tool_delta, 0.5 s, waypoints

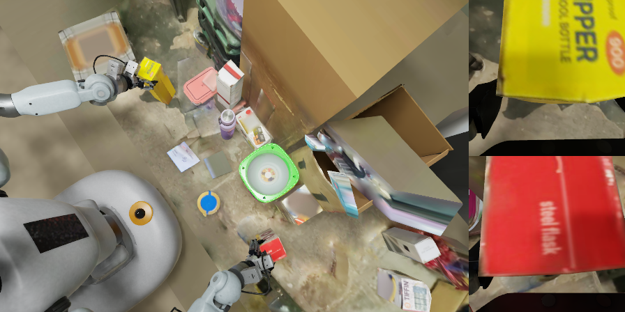R 155 1126 -203, 60 77 23, 37 0 -93, 92. L -376 1124 545, 31 80 52, 89 -5 -45, 92. Camera 1361, 1 99 16, 100 -1 0

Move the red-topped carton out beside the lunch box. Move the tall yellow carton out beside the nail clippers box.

R496501464500500500500 L494500458500500500500
